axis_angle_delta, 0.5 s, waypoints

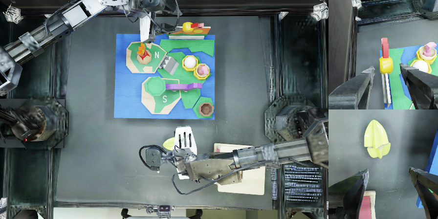R -67 -59 112, 15 9 -98, 99 6 16, 58. L 294 -39 231, -2 -88 -48, -100 5 -6, 35. Camera 6 -14 861, 5 2 -100, 0 -100 -2

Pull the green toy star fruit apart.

right position: -0.2 0.9 -8.8; rotation: 0.80 0.20 0.56 5.6; gripper: 5.9
left position: 0.0 0.0 0.0; rotation: -0.56 -0.80 0.23 0.1; gripper: 3.5
